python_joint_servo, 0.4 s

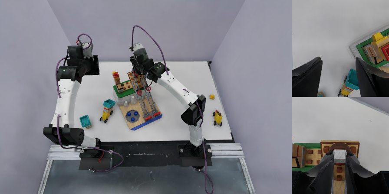R joints 44 117 125 -38 16 9, 430 57 295, 79 38 -48, 44 -90 1, 15. L joints 0 84 101 -52 0 0, 382 296 329, 80 -2 -60, -2 -100 0, 56. Camera -173 14 950, 51 -2 -86, -1 -100 1
right.servo_j([0.764, 2.048, 2.183, -0.669, 0.273, 0.151])
right.gripper.move(0.015)
left.servo_j([-0.004, 1.470, 1.755, -0.916, 0.001, 0.000])
left.gripper.move(0.056)

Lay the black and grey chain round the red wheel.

right.servo_j([0.757, 2.093, 2.218, -0.634, 0.269, 0.142])
right.gripper.move(0.000)
